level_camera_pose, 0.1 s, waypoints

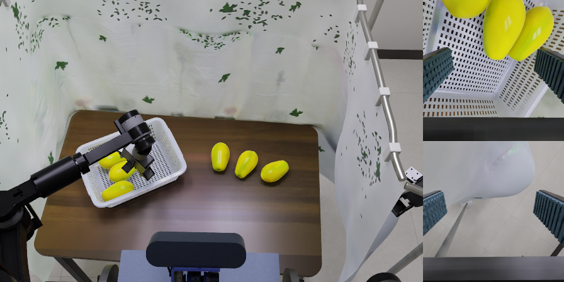R 485 1000 471, 3 95 30, 79 -20 58, 84. L -270 1308 730, -26 91 33, -72 -41 56, 82. Camera 1434, 0 85 53, 100 0 0
R621750368503595530579480558084 L432827433474591533428459556082

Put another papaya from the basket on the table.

L425831432467590529431456558084
